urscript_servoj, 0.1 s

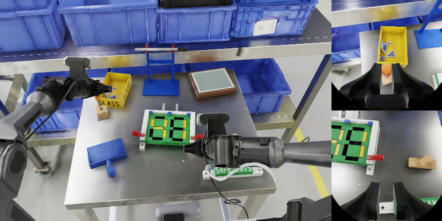R joints 64 75 -45 -42 57 89, 226 -129 98, 59 -4 -80, -6 -100 1, 20. L joints -10 92 -67 0 21 0, 458 215 141, 73 -14 -67, -18 -98 1, 16. Camera -196 19 736, 67 -4 -75, -7 -100 -2
servoj([1.1242, 1.3040, -0.7799, -0.7340, 0.9976, 1.5484]) # right
rq_move(194) # right
servoj([-0.1808, 1.6080, -1.1671, 0.0064, 0.3715, -0.0069]) # left
rq_move(207) # left

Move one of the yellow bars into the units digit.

servoj([1.0455, 1.3556, -0.7987, -0.7811, 0.9252, 1.5470]) # right
rq_move(196) # right
servoj([-0.1950, 1.6050, -1.2116, 0.0352, 0.4367, -0.0279]) # left
rq_move(255) # left
